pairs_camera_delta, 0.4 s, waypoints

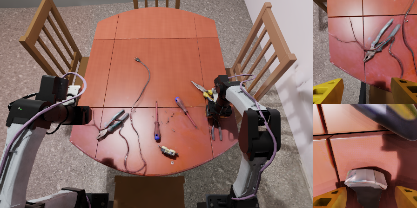R 297 58 940, 3 49 87, 100 2 -4, 51. L -283 41 684, 3 9 100, 100 -1 -3, 52. Camera 876, -3 -48 -88

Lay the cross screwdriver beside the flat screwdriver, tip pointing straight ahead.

R: position x=-4 y=-21 z=-36 rotation rx=-0.1 ry=-0.2 rz=-0.1 grip=+1 | L: position x=+0 y=+0 z=+0 grip=+1
